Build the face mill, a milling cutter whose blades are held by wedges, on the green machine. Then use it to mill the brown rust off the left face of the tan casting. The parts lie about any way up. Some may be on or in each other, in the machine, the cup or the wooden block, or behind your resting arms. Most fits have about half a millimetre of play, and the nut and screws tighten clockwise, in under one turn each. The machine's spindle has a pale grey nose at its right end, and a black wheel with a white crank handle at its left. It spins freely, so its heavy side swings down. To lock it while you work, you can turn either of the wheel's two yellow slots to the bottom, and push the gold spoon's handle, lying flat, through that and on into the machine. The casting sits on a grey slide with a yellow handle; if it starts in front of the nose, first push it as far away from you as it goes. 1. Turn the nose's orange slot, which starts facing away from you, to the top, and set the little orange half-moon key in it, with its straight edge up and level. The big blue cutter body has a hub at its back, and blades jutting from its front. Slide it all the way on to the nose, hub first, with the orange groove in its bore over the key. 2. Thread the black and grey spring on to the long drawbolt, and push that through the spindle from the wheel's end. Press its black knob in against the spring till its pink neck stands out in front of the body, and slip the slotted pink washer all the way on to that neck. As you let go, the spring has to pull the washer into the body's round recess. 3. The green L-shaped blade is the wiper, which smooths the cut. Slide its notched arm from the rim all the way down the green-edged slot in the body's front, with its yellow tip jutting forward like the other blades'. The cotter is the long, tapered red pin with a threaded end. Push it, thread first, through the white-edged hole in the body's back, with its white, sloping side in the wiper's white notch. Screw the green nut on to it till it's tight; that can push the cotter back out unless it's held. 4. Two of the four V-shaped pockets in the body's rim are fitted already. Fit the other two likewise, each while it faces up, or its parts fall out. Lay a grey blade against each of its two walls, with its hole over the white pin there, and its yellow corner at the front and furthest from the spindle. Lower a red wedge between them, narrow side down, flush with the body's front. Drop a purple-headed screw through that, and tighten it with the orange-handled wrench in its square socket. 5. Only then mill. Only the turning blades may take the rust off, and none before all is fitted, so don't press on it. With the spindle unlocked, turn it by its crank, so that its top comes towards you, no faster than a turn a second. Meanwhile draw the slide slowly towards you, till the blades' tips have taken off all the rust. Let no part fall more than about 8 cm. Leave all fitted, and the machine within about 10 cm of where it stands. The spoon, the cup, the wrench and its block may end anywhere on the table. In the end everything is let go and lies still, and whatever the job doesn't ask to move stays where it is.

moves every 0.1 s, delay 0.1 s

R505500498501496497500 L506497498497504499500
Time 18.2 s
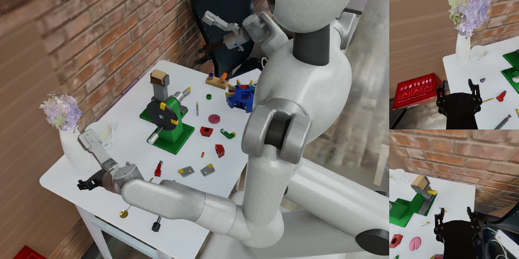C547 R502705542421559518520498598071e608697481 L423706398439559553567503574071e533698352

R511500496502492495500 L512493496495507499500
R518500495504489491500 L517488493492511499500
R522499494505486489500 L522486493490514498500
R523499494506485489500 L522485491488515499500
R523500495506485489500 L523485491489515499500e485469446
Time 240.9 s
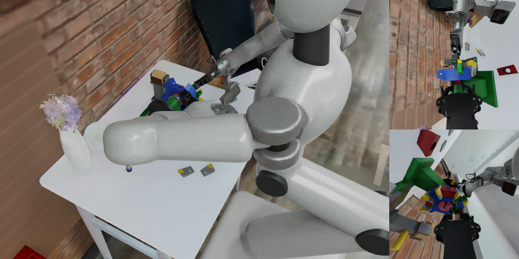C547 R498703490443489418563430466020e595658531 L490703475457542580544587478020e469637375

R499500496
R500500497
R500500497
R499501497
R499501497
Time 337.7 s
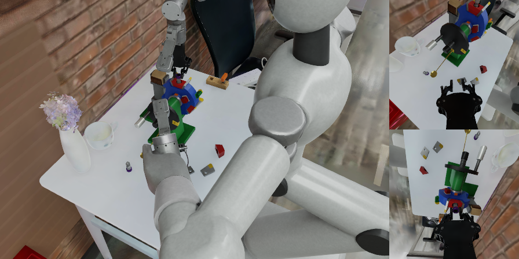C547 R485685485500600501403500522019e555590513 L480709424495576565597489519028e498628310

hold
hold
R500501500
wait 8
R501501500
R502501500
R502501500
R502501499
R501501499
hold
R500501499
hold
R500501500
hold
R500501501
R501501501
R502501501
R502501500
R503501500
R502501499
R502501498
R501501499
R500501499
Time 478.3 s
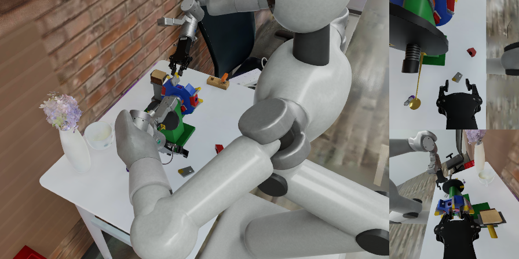C547 R483692496477547415418538543023e572636534 L486723430535588532589479460055e481651334

L508506501495516510500
L507507500496515511500
L508507499496515511500e488487517
L509507499495516510500e487485519
L506507499495516511500
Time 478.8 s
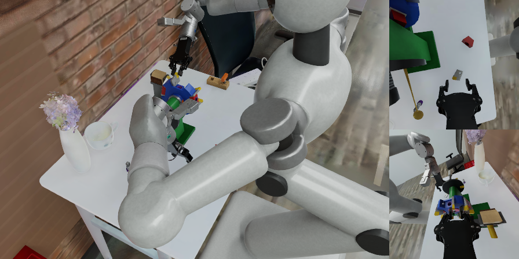C547 R483692496477547415418538543023e572636534 L489727429525595517580490440055e477648341

L507508499495516511500
L508508499496515510500
L506504500497509506500
L505504499497507504500e494488514
L504504499497509506500e493486516
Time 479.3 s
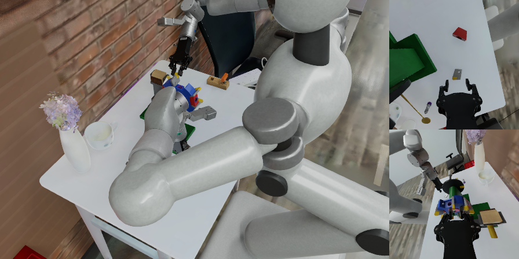C547 R483692496477547415418538543023e572636534 L491731429511599506564497424055e472644350

L503504499497510507500
L503503500498507505500
L504504499498506504500
L504505499498508506500
L504503499498506504500e496490513
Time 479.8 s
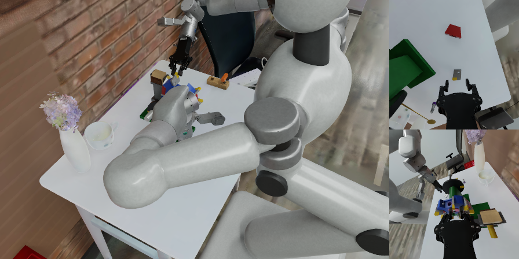C547 R483692496477547415418538543023e572636534 L492733429500600501553501415055e470640356

L503501499e497491508
hold
hold
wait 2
L501509501
L501516501
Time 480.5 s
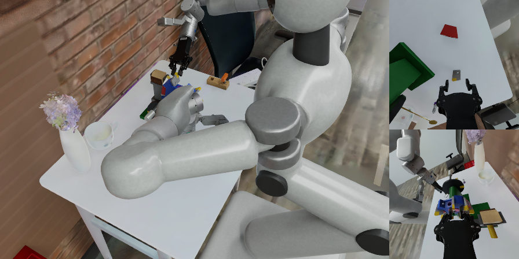C547 R483692496477547415418538543023e572636534 L493733429499600500551501414055e470639359

L499518499
L498511499
L498509500
L497510500
L497510499
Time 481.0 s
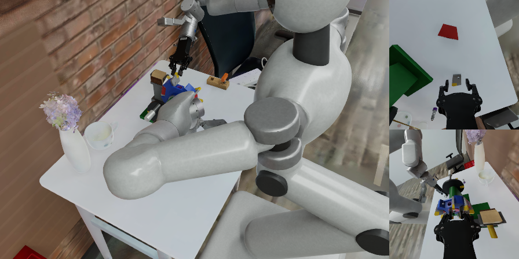C547 R483692496477547415418538543023e572636534 L494739429500600500551500414055e470642360

L498509500
L498508500
L498508499
L497508499
L497507500
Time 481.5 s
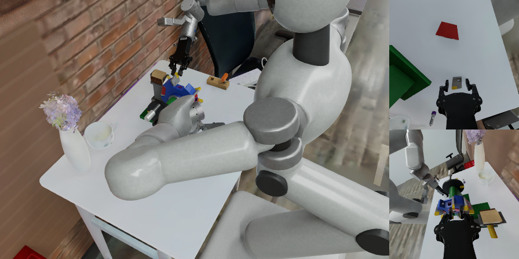C547 R483692496477547415418538543023e572636534 L494743429500600500551500414055e470644361

L497504500500499500460
L497502500500499500460
L497501499500499500460
L497501500500499500470
L497501500500499500470
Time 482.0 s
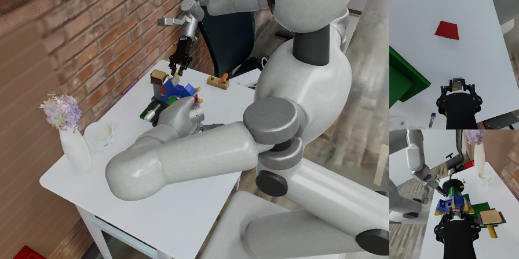C547 R483692496477547415418538543023e572636534 L494744429500600500551500414031e471644361

L497501500500499500470
L498501499
L498501499e499497503
L498501499e499497503
L498501499
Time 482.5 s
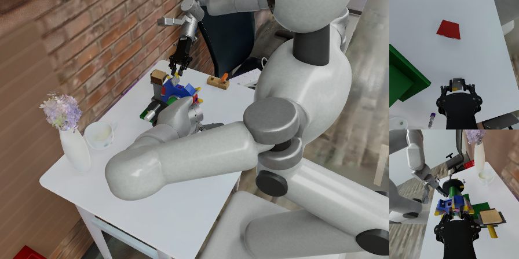C547 R483692496477547415418538543023e572636534 L494744429500600501552500414031e470644361

hold
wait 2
L499495499
L499489499498500501490
L500479500
L504473502
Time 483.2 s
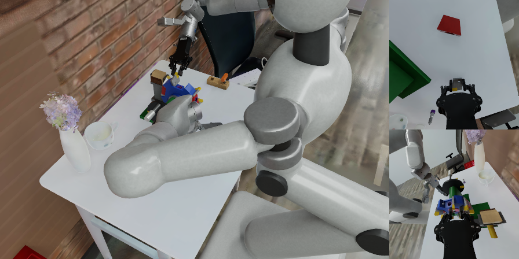C547 R483692496477547415418538543023e572636534 L493740428499600498552499415031e470642361

L502482502
L502493502
L503498500
L503498500
L503498500
L504498501
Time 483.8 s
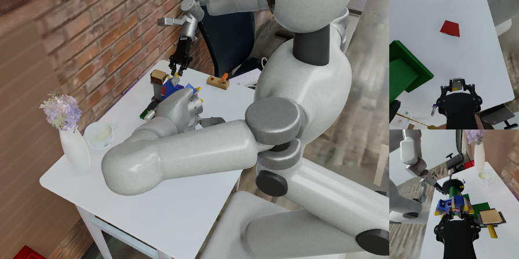C547 R483692496477547415418538543023e572636534 L492736428499600499552499415031e470639361

L503498501
L501499500
hold
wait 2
R508493509501499504500 L501499502501505500490
R515486517502498507500 L502498504502509500490
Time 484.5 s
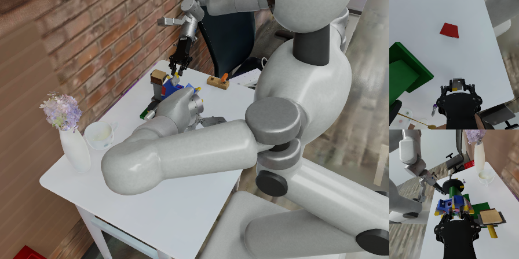C547 R483692497477547415417537542023e573635534 L493735429499600499550500414031e469638361

R521482524505497512500 L501498506502513501490
R523480524507496516500 L502498507502517501490
R515487515503498510500 L501498504501511501490
R511496505503498510500 L501498504500511501490
R512502499505496515500 L502498507501516501490
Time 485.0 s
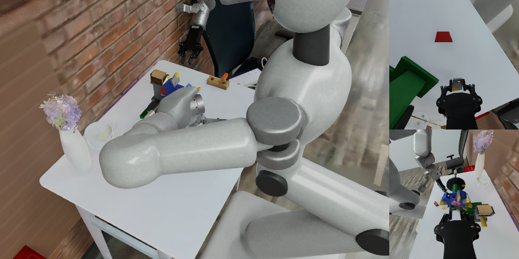C547 R492685505472548417409514539023e583627537 L494734432499600503528503404031e469635363

R513504497505496517500 L501497508502518501490
R513505496505496517500 L500497507502517501490e499485509
R513506495505495517500 L501497507502517501490e499485510
R513506495505496517500 L500497508502518502490
R513507494505496517500 L500497509502518502490
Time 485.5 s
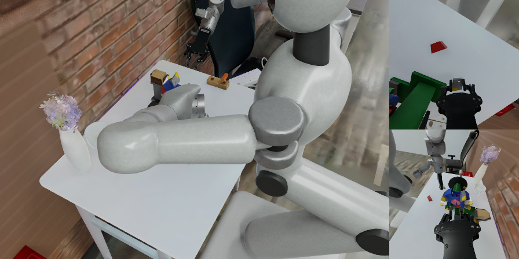C547 R498688503464547420407480531023e594628538 L496733436500600508494508400031e468630367

R513507494505496517500 L500497509502518501490
R512507494505496516500 L499497509502517501490
R512506493505495516500 L497498509503517502490
R512506493505495517500 L498498509503517502490
R513506494505496517500 L498498508502517502490
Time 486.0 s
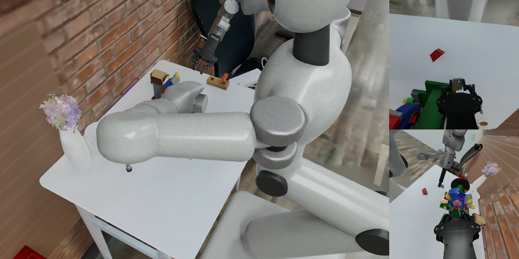C547 R503691500456543421416449518023e602630537 L498731440502599512461512409031e469626370

R513507494504496517500 L498497509502517502490
R513506493504496517500 L497497509502517502490
R513507493505496516500 L497498510502517502490e501489510
R513507493504496516500 L497498510502517502490e502489510
R513507492504495516500 L497497509503517502490
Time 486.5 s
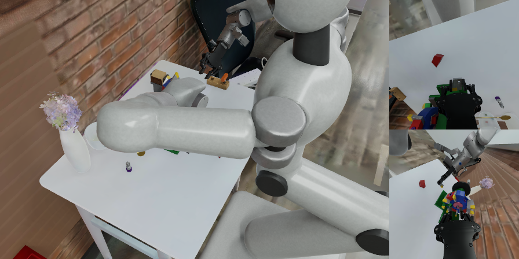C547 R508695498450537422434425507023e609632536 L500730444505599515436514425031e469623373

R513508492504495516500 L497497509503517501490
R512509490504496516500 L498497509502517502490
R512511488504496516500 L497497510502516502490
R509516483504496516500 L498498510502517501490
R505521477504496515500 L497498510503517502490
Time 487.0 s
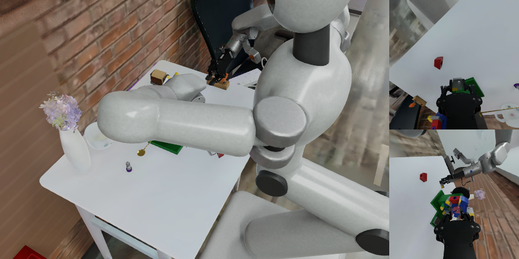C547 R513700493446528421464407491023e611636535 L501728449509598517413517454031e470619377

R500524472503496511500 L498497509502514502490
R496524470501497507500 L498497508502512501490e502494508
R494524470501497506500 L497497510502511501490
R498515481500498503500 L495499504501506502490
R496515482500499503500e494515498 L496499504501504501490
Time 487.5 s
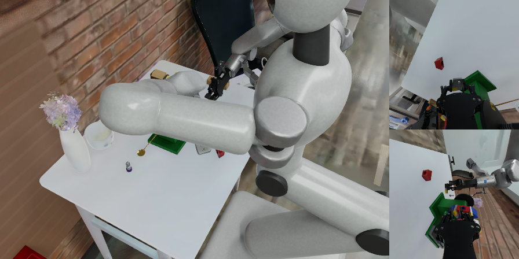C547 R511710481446524419478403486023e607642535 L502727452512598518405517474031e470618380

R493519481501499504500e492518497 L497499504501505501490
R496519478500499503500 L496499505501504501490
R496515483 L497499505501503501490
R497509489500499501500 L496499504
R498509491 L497499503
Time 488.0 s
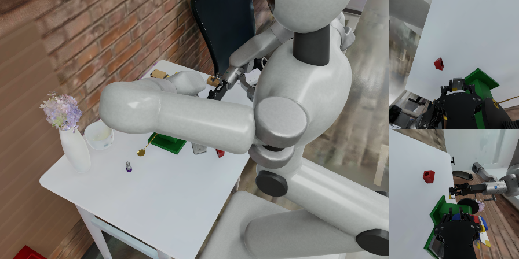C547 R508718472446522419484403484023e602649534 L502727452513597518403516482031e470618380

R498508492501499502500 L496499503
R499507491 L496499503
R499506493 L497500503
R499506494 L498500502
R499506495500500501500
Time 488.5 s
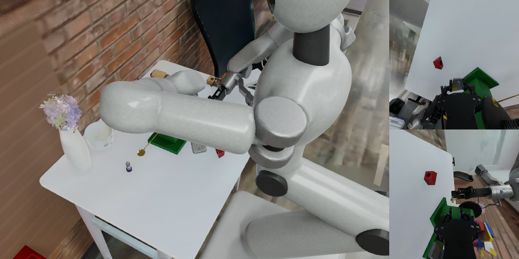C547 R507721469446522419486402483023e600652533 L501726453512597519403516481031e470618381

R499505495
R500505495
R500504496
R500503498
R501501500
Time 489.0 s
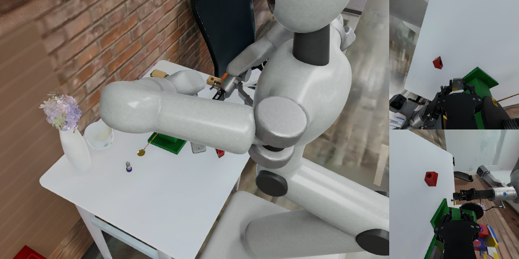C547 R506723467446521419487402483023e599654533 L501726453512597519403516481031e470618381

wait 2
R496504494501499501500
R492506488
R491505486
R495502492
R496502494
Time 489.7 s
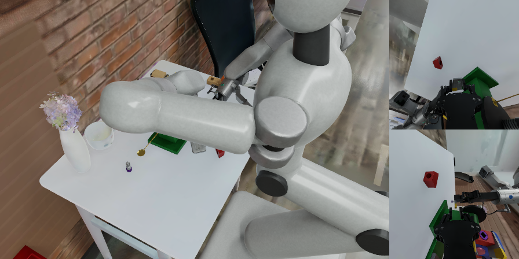C547 R504725463446522418488402482023e596656532 L501726453512597519403516481031e470618381

R495502494
R495502493
R496501494501499500500
R496501495
R495500495
